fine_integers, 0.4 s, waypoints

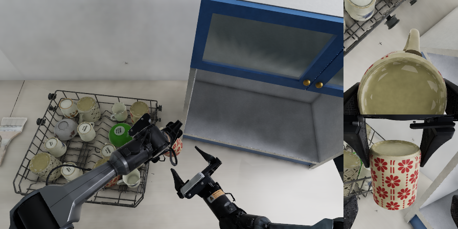R 244 -93 197, 86 47 -20, 51 -75 42, 100. L 311 -28 200, 39 -16 -91, 60 -70 38, 80. Camera 11 -2 871, 52 -7 -85, -6 -100 4
24383,-9271,19673,-21450,-11007,-19603,9980,31053,-2771,20033,26149,10212,4413,7975

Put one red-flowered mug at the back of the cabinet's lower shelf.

24376,-9268,19669,-21451,-11014,-19602,9980,31139,-3628,21648,25670,9915,4432,6444
